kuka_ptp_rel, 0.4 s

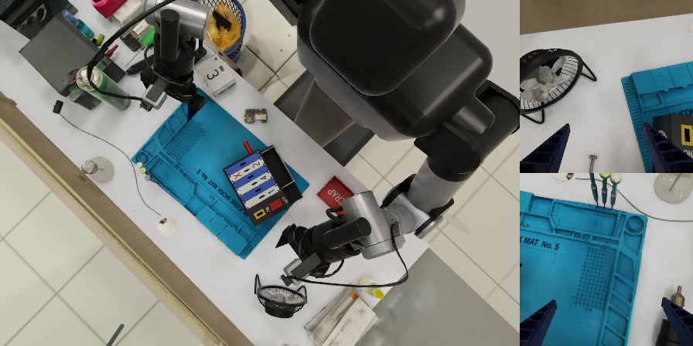R joints 3 -60 -18 -139 -62 83 -72, 345 -314 171, 55 16 -82, 28 -96 0, 103. L joints -26 25 -4 -138 23 109 67, 413 178 182, 64 -13 -76, -17 -99 3, 73. Camera 352 21 1051, -6 -5 -100, -69 72 0

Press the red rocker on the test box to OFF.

L: PTP_REL {A1 -26.08, A2 17.29, A3 -21.82, A4 9.91, A5 31.70, A6 0.03, A7 -26.92}
L: GRIP(38.9)
